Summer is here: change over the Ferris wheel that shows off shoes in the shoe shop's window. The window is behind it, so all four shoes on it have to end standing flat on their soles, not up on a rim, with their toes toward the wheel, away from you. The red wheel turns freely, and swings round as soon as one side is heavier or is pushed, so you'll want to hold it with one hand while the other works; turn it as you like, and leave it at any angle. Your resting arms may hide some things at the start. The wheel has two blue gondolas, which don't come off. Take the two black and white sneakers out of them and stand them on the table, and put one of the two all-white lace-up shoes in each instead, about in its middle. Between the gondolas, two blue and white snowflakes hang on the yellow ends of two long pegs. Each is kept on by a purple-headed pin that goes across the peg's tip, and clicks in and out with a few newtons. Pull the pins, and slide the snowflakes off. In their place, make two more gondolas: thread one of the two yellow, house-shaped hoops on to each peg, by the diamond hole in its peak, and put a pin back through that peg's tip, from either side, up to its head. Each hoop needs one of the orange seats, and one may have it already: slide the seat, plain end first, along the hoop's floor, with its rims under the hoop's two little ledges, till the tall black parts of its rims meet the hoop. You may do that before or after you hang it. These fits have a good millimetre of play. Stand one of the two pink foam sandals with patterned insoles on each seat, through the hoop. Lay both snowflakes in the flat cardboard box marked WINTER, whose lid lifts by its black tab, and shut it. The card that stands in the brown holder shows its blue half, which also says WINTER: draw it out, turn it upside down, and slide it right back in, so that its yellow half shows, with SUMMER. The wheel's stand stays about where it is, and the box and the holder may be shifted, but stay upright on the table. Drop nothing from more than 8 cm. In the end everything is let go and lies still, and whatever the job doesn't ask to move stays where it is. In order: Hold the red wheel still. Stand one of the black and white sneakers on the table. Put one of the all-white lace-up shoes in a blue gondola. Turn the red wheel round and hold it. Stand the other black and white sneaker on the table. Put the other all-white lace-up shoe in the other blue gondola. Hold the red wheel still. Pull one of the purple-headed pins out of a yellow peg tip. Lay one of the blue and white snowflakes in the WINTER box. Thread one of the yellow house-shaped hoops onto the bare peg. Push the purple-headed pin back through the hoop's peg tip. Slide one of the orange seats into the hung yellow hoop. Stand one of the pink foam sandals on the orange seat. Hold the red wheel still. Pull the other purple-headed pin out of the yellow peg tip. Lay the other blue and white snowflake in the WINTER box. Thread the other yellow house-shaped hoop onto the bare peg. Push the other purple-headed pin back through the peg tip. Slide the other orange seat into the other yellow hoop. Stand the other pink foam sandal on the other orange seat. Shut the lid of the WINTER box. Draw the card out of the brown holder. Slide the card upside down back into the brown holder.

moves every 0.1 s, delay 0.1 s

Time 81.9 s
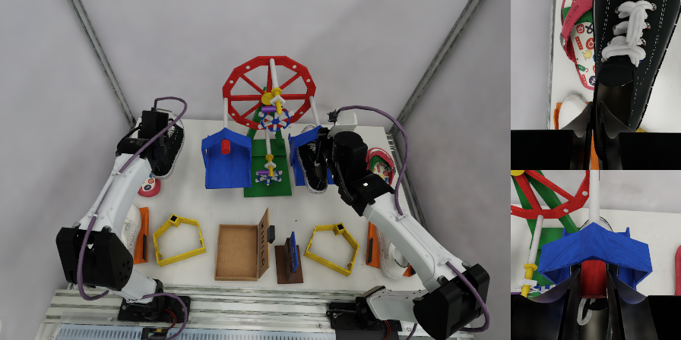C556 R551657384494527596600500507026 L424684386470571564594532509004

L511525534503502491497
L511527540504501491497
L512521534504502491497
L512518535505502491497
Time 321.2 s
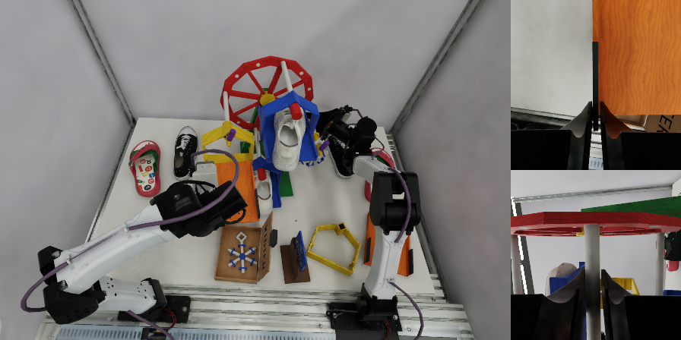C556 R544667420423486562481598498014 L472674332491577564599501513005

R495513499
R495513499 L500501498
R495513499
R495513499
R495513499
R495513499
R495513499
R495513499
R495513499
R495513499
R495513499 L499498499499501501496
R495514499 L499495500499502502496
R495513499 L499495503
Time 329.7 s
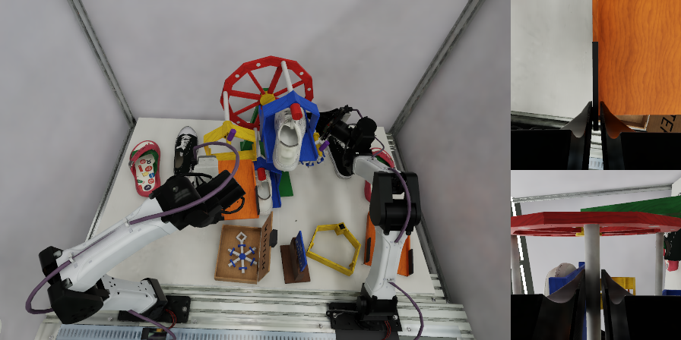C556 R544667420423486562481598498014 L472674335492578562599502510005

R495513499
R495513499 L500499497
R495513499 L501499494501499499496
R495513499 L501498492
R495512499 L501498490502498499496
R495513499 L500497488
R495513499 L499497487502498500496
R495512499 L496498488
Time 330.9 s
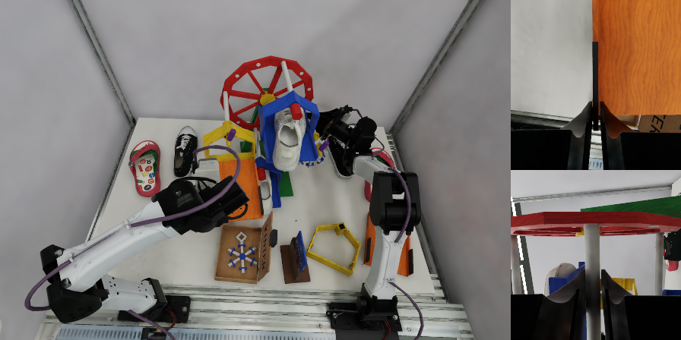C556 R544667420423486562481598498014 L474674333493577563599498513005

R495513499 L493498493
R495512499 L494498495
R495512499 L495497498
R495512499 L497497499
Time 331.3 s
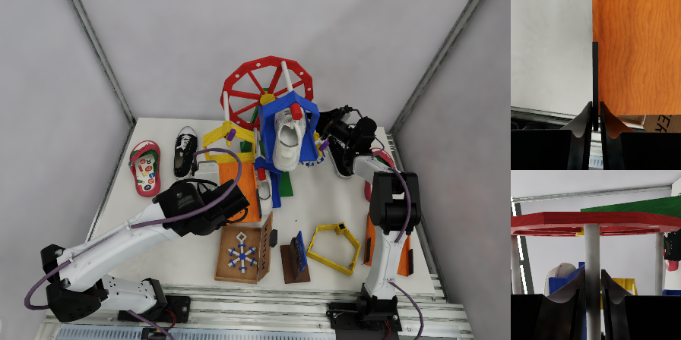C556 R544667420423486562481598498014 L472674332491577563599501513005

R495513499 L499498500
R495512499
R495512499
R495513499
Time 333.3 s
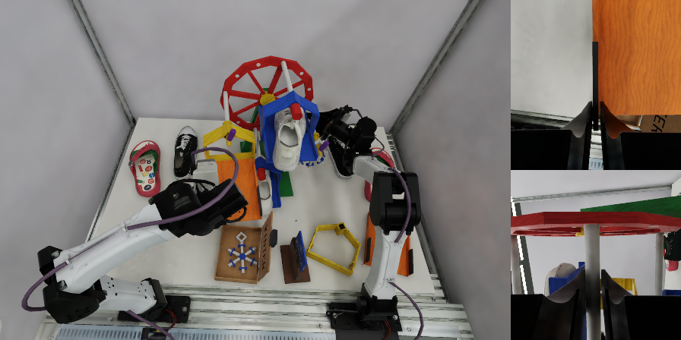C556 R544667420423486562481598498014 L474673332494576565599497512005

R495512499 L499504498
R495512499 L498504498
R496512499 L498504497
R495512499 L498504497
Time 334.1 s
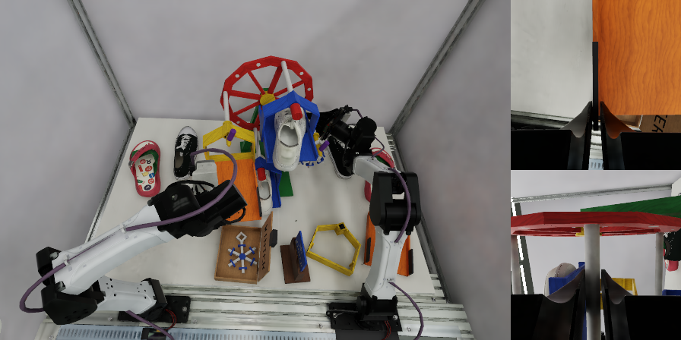C556 R544667420423486562481598498014 L473673332494576565599497512005

R495512499
R496512499 L501502500
R495512499 L500502502497501500496
R495512499 L500502504
R495513499 L499501507
R495512499 L500500508
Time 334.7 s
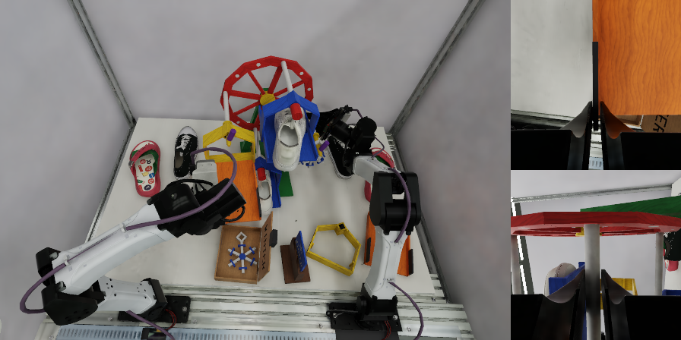C556 R544667420423486562481598498014 L472674333494577563599498512005

R496512499 L501500509
R495512499 L502500510
R495512499 L502500510
R495512499 L503500508
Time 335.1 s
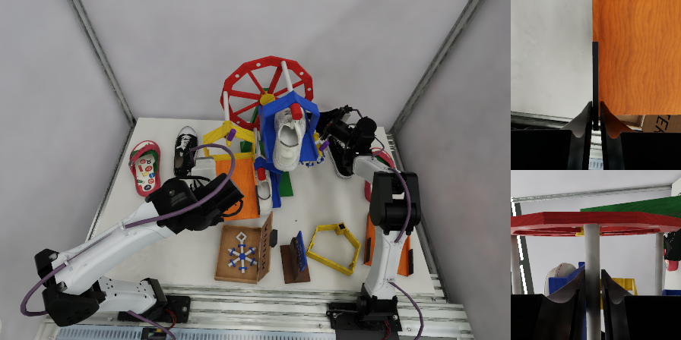C556 R544667420423486562481598498014 L472674335494577563599498511005

R496512499 L504501506
R495512499 L504501504
R495512499 L504501504
R495512499 L503501503
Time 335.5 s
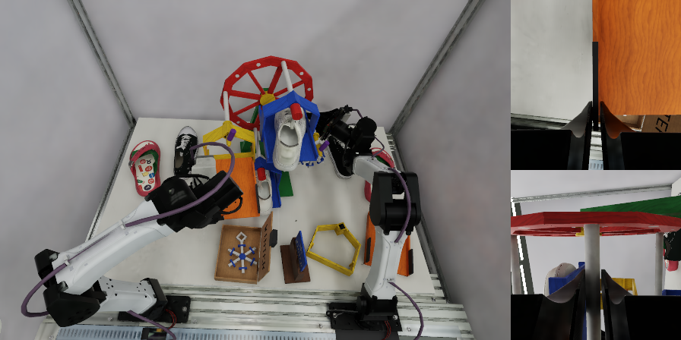C556 R544667420423486562481598498014 L472674335495577563599498511005

R495512499 L503501503
R495512499 L503500503
R496512499 L502499502
R495512499 L501498501
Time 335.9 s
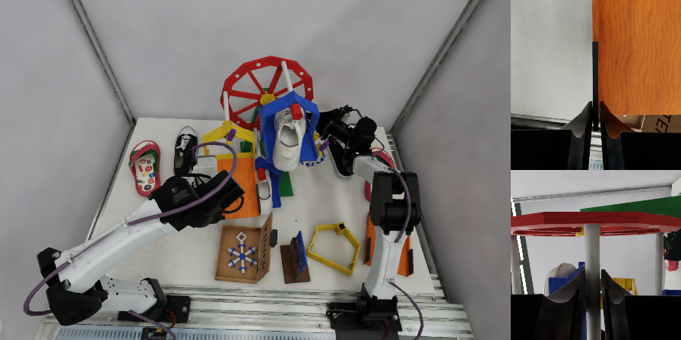C556 R544667420423486562481598498014 L472675336494578562599499511005

R495512499 L501497501
R495512499 L500496501
R495512499 L500497501
R495512499 L500497500
R496512499 L501497500
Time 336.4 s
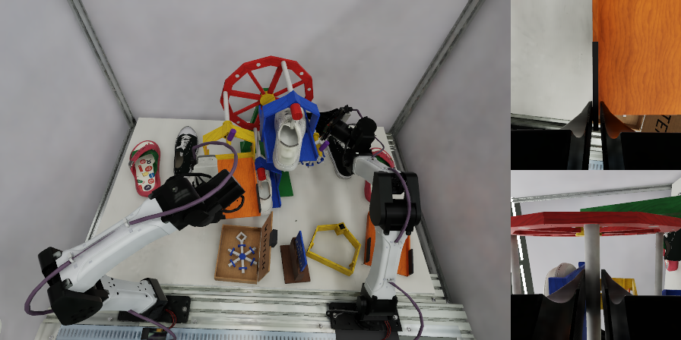C556 R544667420423486562481598498014 L473674336494578562599498511005

R496512499 L501497500
R495512499 L500498500
R495512499
R495512499
R495512499
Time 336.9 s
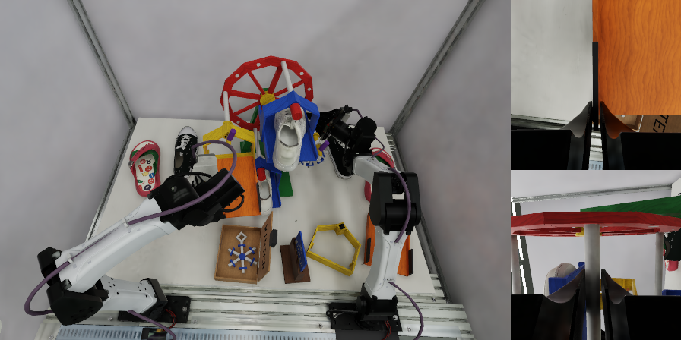C556 R544667420423486562481598498014 L473674336495578563599498511005

R495512499 L499504499501500501496
R496512499 L499507499
R496512499 L499507499
R495512499 L498510500502499501496
R495512499 L497512500503499501496
R495512499 L497512499503499501496
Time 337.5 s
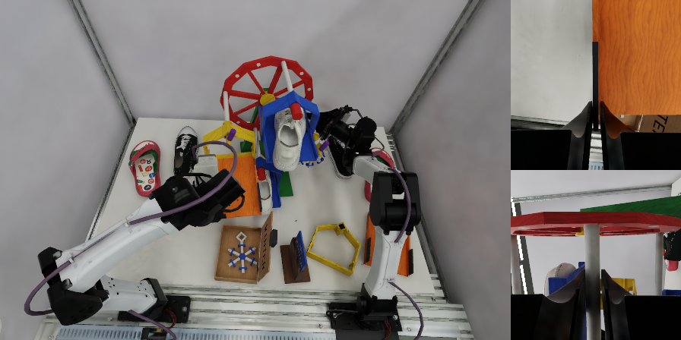C556 R544667420423486562481598498014 L473675337495578563599497511005

R496512499 L497511500503499502496
R496512499 L497510501504499502496
R495512499 L496509502504499502496
R495512499 L495508501504499502496
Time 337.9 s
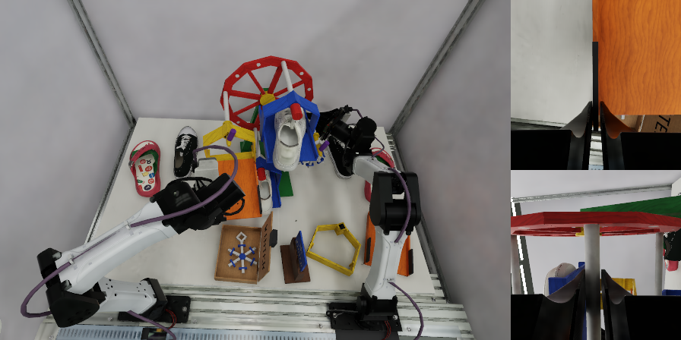C556 R544667420423486562481598498014 L473678337496577564599497511005

R496512499 L496506500503499502496
R496512499 L496505500502499502496
R495512499 L496504500502499503496
R496512499 L495505500502499503496
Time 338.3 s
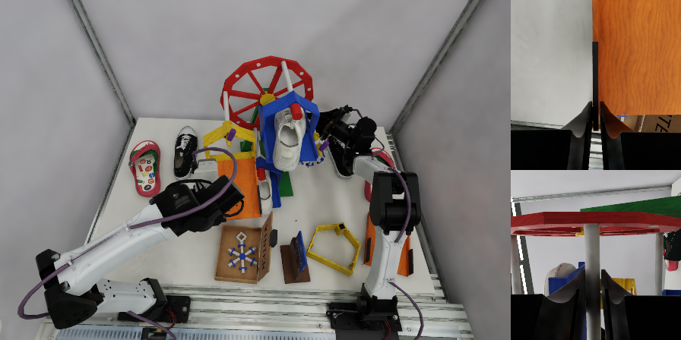C556 R544667420423486562481598498014 L473678337496576565599496511005

R495512499 L496504500502499503496
R496512499 L497503499
R495512499 L498501499
R495512499
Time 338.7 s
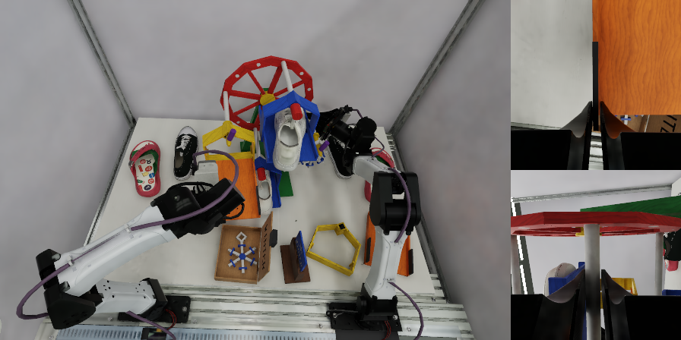C556 R544667420423486562481598498014 L473679337494575566599498511005

R496512499
R496512499
R495512499 L498500503
R495512499 L498500506
R495512499 L498500508
R496512499 L498500510
R495512499 L499500512
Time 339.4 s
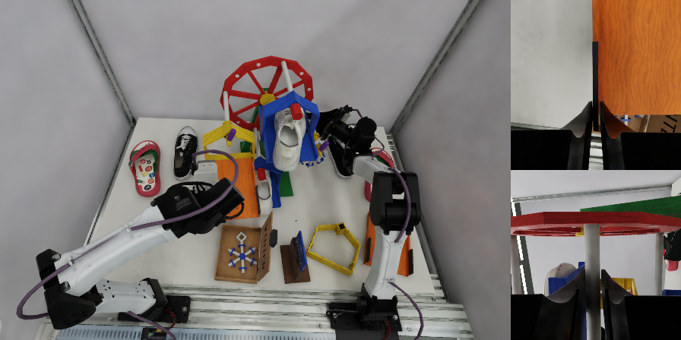C556 R544667420423486562481598498014 L472679338493574566599498512005

R495512499 L501500513
R496512499 L502500510
R496512499 L503500510
R495512499 L504500511
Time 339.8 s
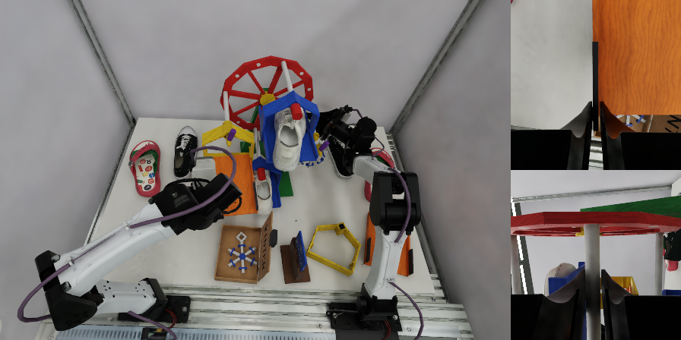C556 R544667420423486562481598498014 L471678340492574567599499513005

R495512499 L505501510
R496512499 L505500510498502499496
R495512499 L505499511498502498496
R496512499 L505499511498501498496
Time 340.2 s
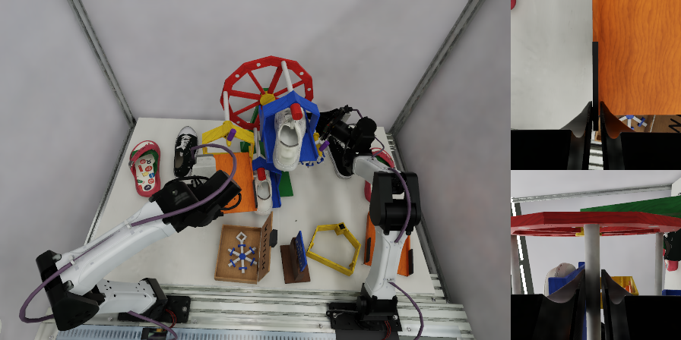C556 R544667420423486562481598498014 L470678342492573567599500512005

R496512499 L505498512498501498496
R495512499 L505498512498501498496
R496512499 L504497512498501498496
R495512499 L504497512498501498496
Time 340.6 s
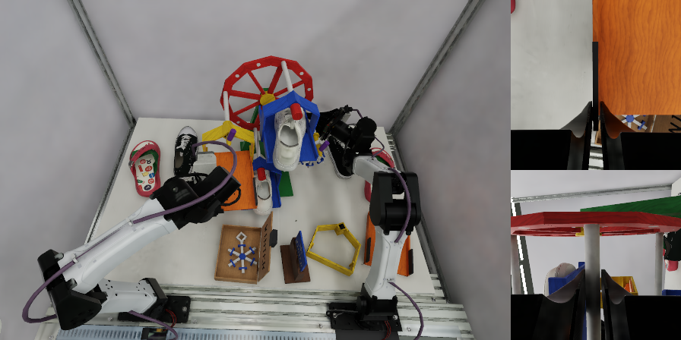C556 R544667420423486562481598498014 L470679344492574567599500512005

R496512499 L503497513498501498496
R496512499 L503497513498501498496
R495512499 L503497513498501498496
R496512499 L503497513498501498496
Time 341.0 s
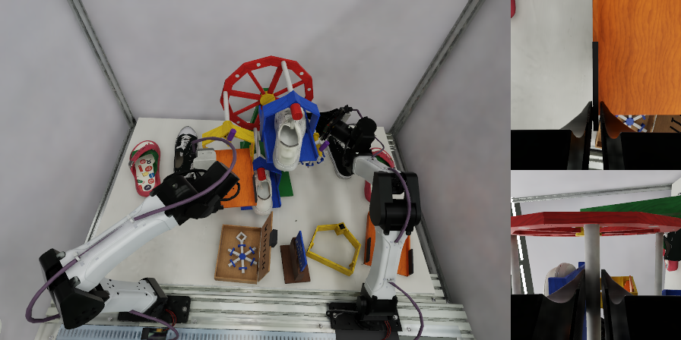C556 R544667420423486562481598498014 L470678347492574567599500511005

R496512499 L504497513498501498496
R495512499 L504497513498501498496
R495512499 L503497514498501498496
R495512499 L503497513498501497496
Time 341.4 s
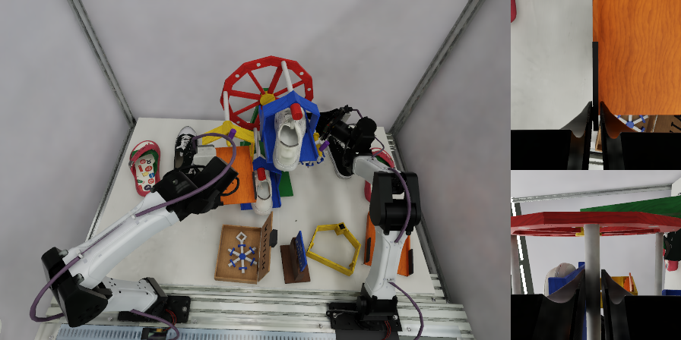C556 R544667420423486562481598498014 L470678349492574567599500512005

R495512499 L503497513498501497496
R496512499 L504498513498501498496
R496512499 L503498514
R495512499 L503498514
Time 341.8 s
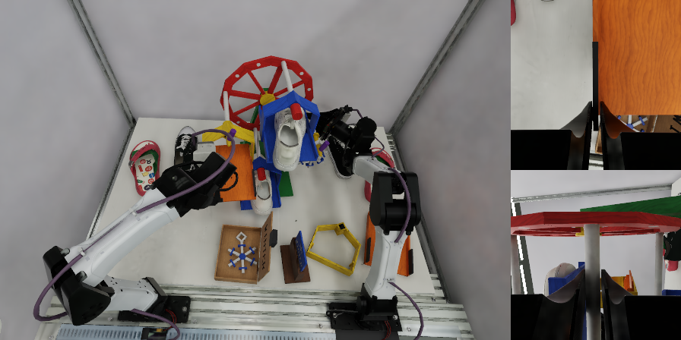C556 R544667420423486562481598498014 L470678352492574567599499512005

R495512499 L503498514
R495512499 L503498513
R495512499 L503498514
R495512499 L503498514498501498496
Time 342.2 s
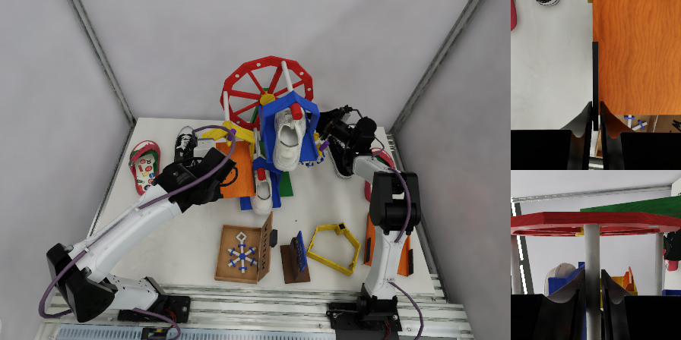C556 R544667420423486562481598498014 L469678354492574567599500512005

R496512499 L503498513498501498496
R495512499 L503498514499501498496
R495512499 L503498514499501497496
R496512499 L503498514499501497496
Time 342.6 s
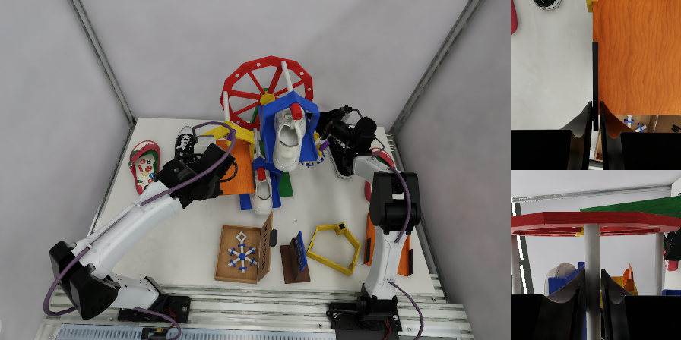C556 R544667420423486562481598498014 L469678357492574567599500512005

R496512499 L503498515498501498496
R495512499 L502498516
R496512499 L502498515
R495512499 L502499514499502498496
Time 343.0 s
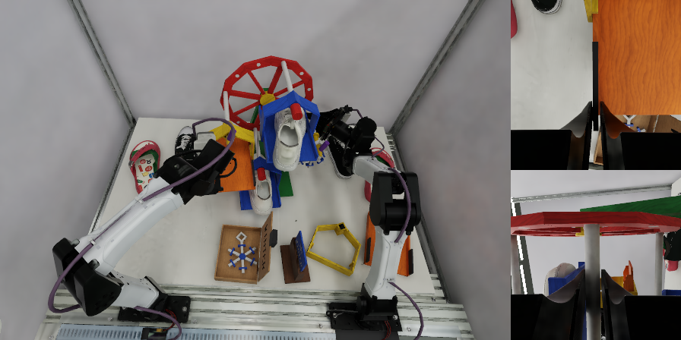C556 R544667420423486562481598498014 L469677359492574566599500513005

R495512499 L502499514499502498496
R496512499 L502499514499502498496
R496512499 L502499516
R495512499 L502498516
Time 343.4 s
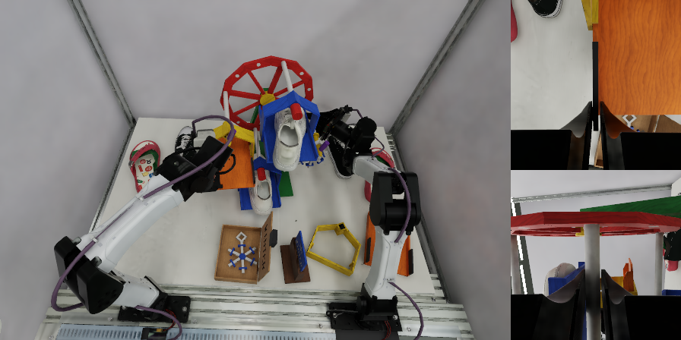C556 R544667420423486562481598498014 L469677361492574567599499512005

R495512499 L502498516
R496512499 L502499516
R496512499 L502499516499501498496
R495512499 L502499515499501498496
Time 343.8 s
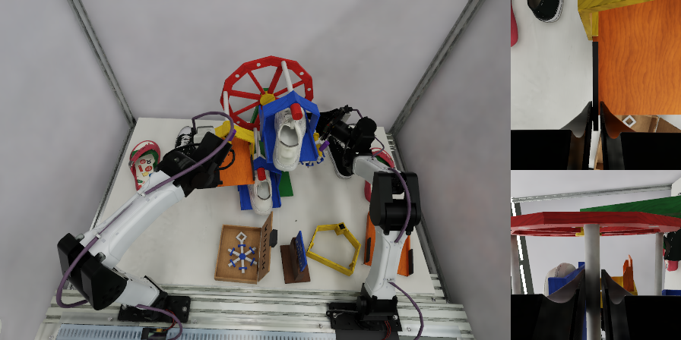C556 R544667420423486562481598498014 L468677364492574567599499512005

R495512499 L503499513498501498496
R495512499 L503499510498502498496
R496512499 L502499509
R495512499 L503499509
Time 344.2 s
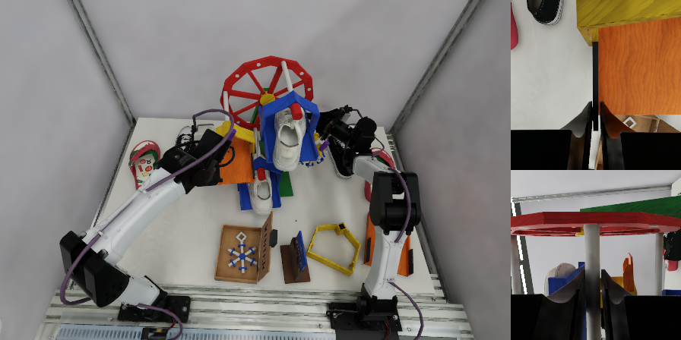C556 R544667420423486562481598498014 L468677365492575566599500512005

R495512499 L503499509
R496512499 L503499508
R495512499 L503500508
R495512499 L503500508
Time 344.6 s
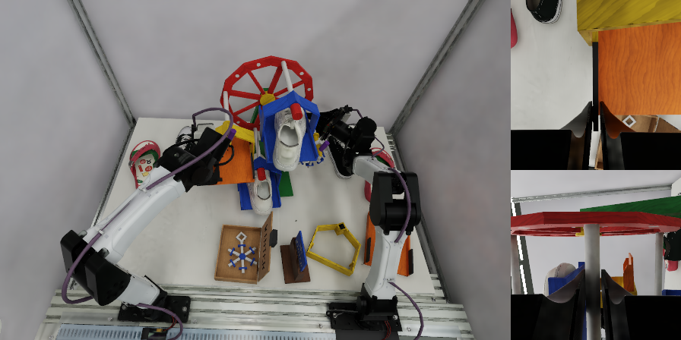C556 R544667420423486562481598498014 L468677365493576565599499511005

R495512499 L503500508
R495512499 L503500508
R496512499 L502500506501500499536
R495512499 L501500503501500499536
R495512499 L501498498500500500531
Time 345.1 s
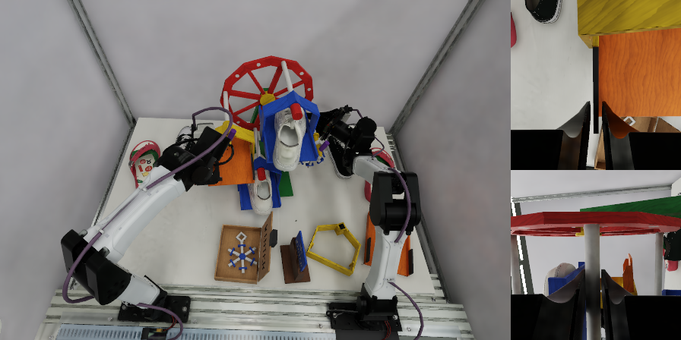C556 R544667420423486562481598498014 L468677366493576565599499512038

R495512499 L502495491
R496512499 L503484481
R496512499 L503473472
R496512499 L500464465501503501500
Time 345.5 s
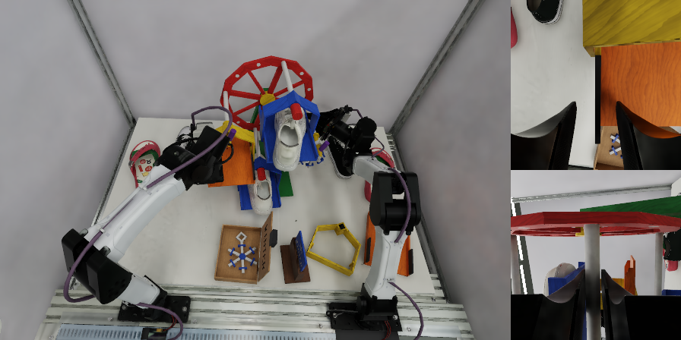C556 R544667420423486562481598498014 L469675365493576565599499512040

R495512499 L493463461502503502500
R496512499 L474470464506506504500
R496512499 L461475468510509506500
R496511499 L463483476509509506500
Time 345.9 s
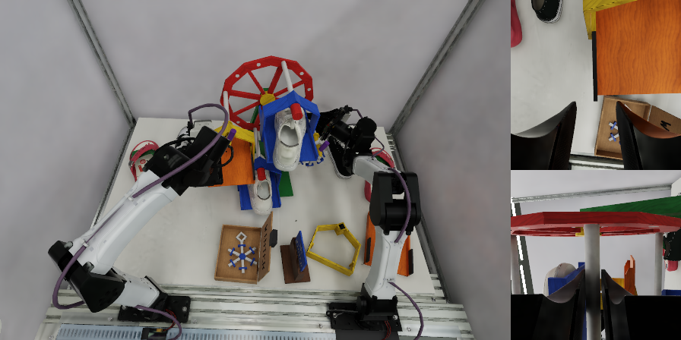C556 R544667420423486562481598498014 L466664356497571570600497507040

R495513499499500500490 L461496490510509508500
R495514499 L464507505510509508500
R495514499499500501490 L474515509507508508500
R493516499499499505490 L481517514506508506500
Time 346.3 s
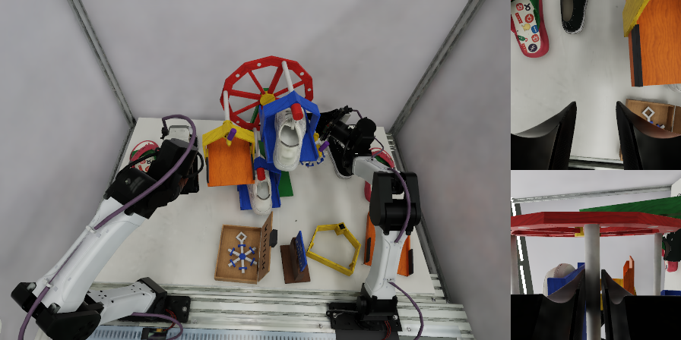C556 R543668420423486563481598498014 L453664354494565576600503506040

R491520498498499509490 L489516521507508503500
R490522498498499512490 L486525525506506503500
R491519498498499510490 L491519520504505502500
R493514498498499506490 L494516521505506501500
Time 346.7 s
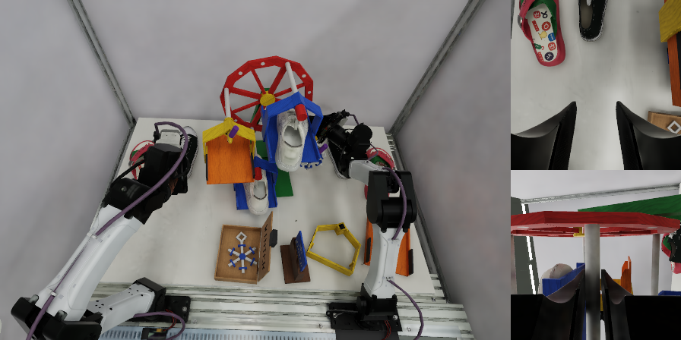C556 R542671420425480563472596498014 L443672360489562578599509507040

R495510499498499503490 L494516523507506500500
R495508499 L487526527506504501500
R495508499 L491522520504504501500
R495508499 L493517523506505501500
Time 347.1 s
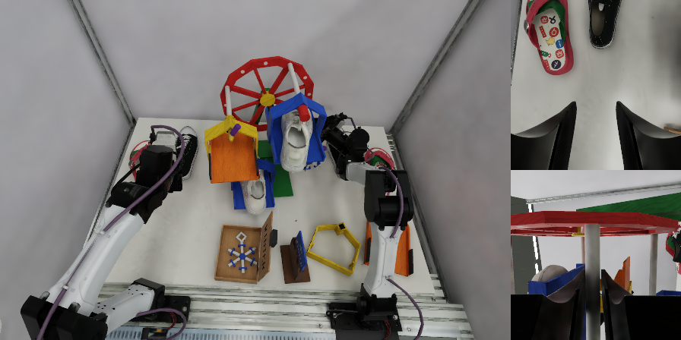C556 R542672420425479563471596498014 L437679366486559579599510509040

R495508499 L493518527507505501500
R495508499 L486528529506504502500
R495508499 L491524523504504502500
R495508499 L493522525505505502500
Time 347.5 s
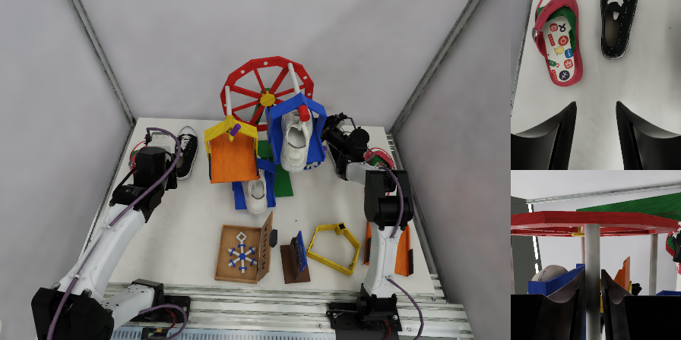C556 R542672420425479563471596498014 L431687372483556581598513512040

R495508499 L493519527507505502500
R496508499 L486525530507504502500
R495508499 L490522523505504502500
R496508499 L491520525506505502500
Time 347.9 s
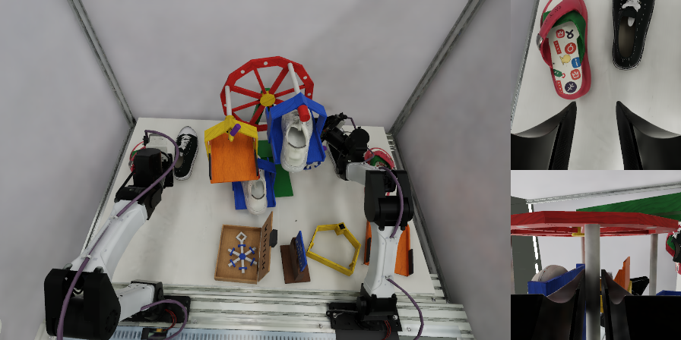C556 R542672420425479563471596498014 L424694379479554582598515515040

R495508499 L492518527507505502500
R495508499 L488522529507504502500
R495508499 L491522523505504502500
R495508499 L494517520506504502500
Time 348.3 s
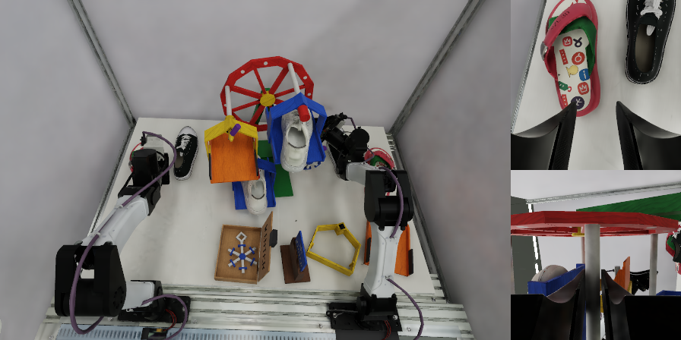C556 R542672420425479563471596498014 L418702386476551582597517517040

R495507499 L497510518507505501500
R495508499 L497509517507505501500
R496508499 L498511514505505501500
R495508499 L500511512504505501500
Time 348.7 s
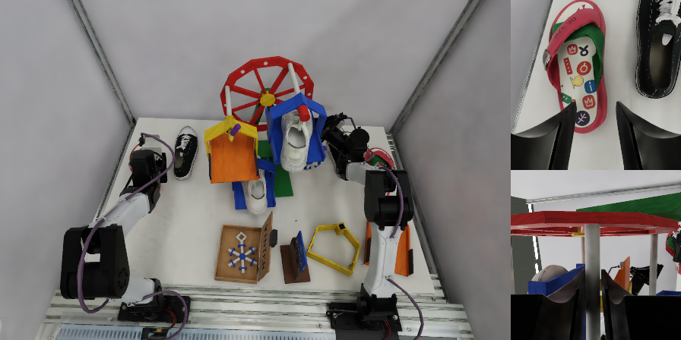C556 R542672420425479563471596498014 L415705390475547584597517519040

R495508499 L503509510503505501500
R495508499 L503508508503505501500
R495508499 L503508506502505500500
R496508499 L503508506502505500500
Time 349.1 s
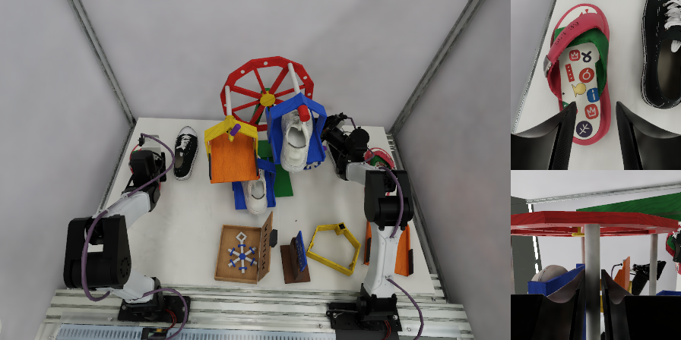C556 R542672420425479563471596498014 L413707393474545585596518520040

R495508499 L503509505502505500500
R495508499 L505508504501505500500
R496507499 L507506502501505500500
R495508499 L508505501501505500500
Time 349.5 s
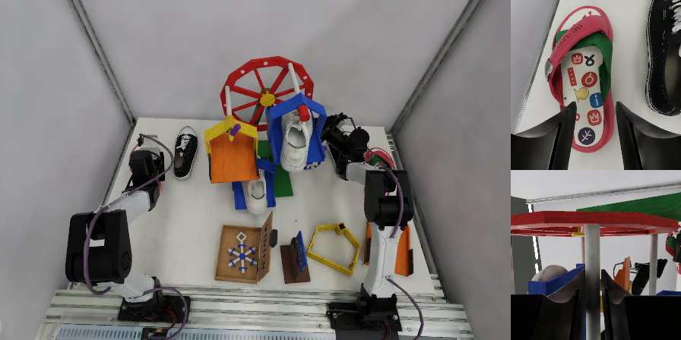C556 R542672420425479563471596498014 L411708395473544586596518521040

R495508499 L509504500501506500500
R496508499 L509505500500506500500
R495508499 L509506499499505500500
R495508499 L508505499499505500500
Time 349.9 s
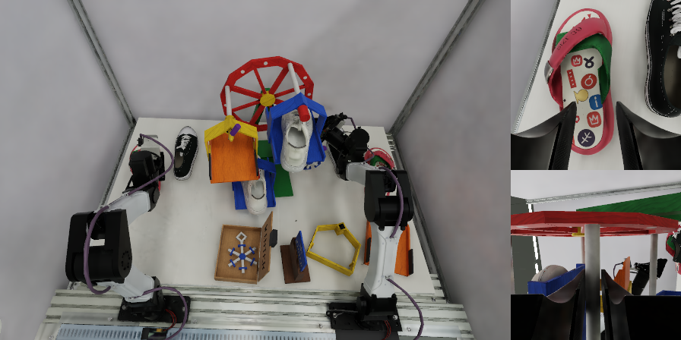C556 R542672420425479563471596498014 L412708395475544586596518519040

R495508499 L506503500500503500500
R495508499 L504502500
R495508499 L503500500
R495508499
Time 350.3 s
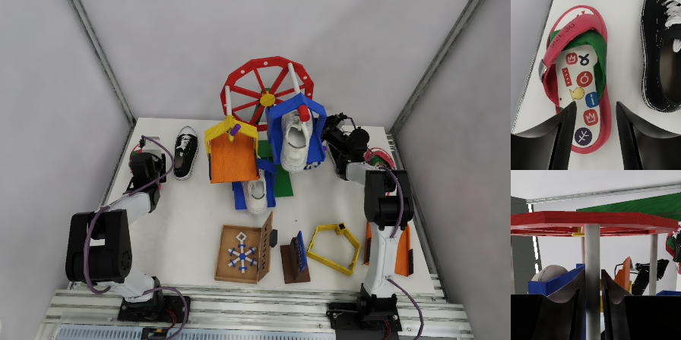C556 R542672420425479563471596498014 L413709394477544587597518517040

R495508499
R495508499
R496508499 L497510505500499500500
R496507499 L495520511500497499500
R495508499 L495520510
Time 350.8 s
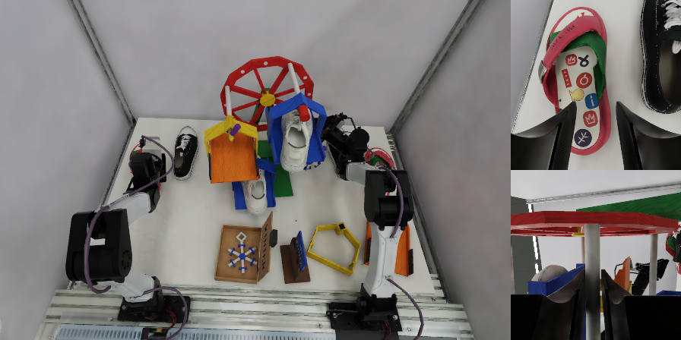C556 R542672420425479563471596498014 L413711396477544587597518517040

R495508499 L493519511500497500500
R495508499 L491509513503496500500
R496508499 L491505515504496500500
R495508499 L491504516503496500500
